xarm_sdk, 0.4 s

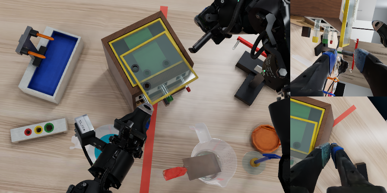R 468 -68 228, 34 45 -83, 80 -60 1, 0. L 296 6 175, 89 -36 -27, 25 -9 96, 25. Camera 132 -12 818, 28 4 -96, 13 -99 0
right.set_servo_cartesian([468.1, -67.6, 228.5, 179.6, -34.1, 53.6])
right.set_gripper_position(0)
left.set_servo_cartesian([295.8, 6.5, 174.9, 105.6, 0.4, 68.0])
left.set_gripper_position(232)

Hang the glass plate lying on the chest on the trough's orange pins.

right.set_servo_cartesian([468.3, -67.8, 228.6, 179.5, -34.1, 53.5])
left.set_servo_cartesian([311.9, 4.1, 169.3, 105.7, 0.4, 68.0])
left.set_gripper_position(218)
